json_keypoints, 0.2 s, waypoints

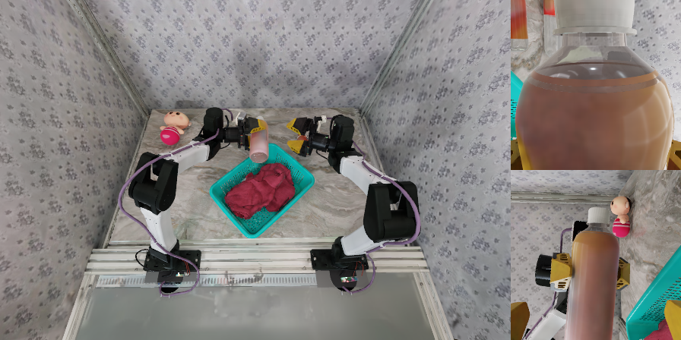R 397 -128 235, 42 90 -15, -2 -15 -99, 92. L 412 -26 221, 12 -99 -12, 10 -11 99, 63. Camera -113 -3 855, 50 0 -86, 0 -100 -1
{"right": {"points": [346.5, -235.1, 252.6, 397.9, -119.0, 290.7, 395.8, -136.2, 179.6]}, "left": {"points": [397.7, 91.8, 235.7, 415.8, -31.0, 262.3, 407.4, -22.0, 180.4]}}

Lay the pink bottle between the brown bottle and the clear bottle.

{"right": {"points": [344.1, -204.6, 255.9, 384.5, -88.2, 305.0, 381.6, -94.5, 192.2]}, "left": {"points": [435.7, 95.4, 245.3, 449.8, -24.6, 260.5, 449.6, -22.6, 218.8]}}
